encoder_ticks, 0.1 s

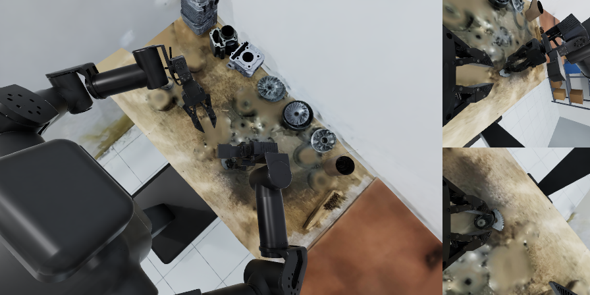R joints -45 -36 66 -93 20 0 83, 356 -77 43, -23 21 -95, 68 74 0, 38. L joints -19 39 -27 -103 -1 11 -83, 360 76 136, -19 -73 -66, -95 29 -5, 39. Camera 242 -123 912, 13 13 -98, 74 -67 1
1534,1642,2796,995,2278,2045,2992,38,1834,2487,1744,873,2039,2169,1104,39

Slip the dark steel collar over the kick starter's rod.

1533,1642,2797,996,2279,2040,2992,53,1834,2487,1744,873,2039,2169,1104,40
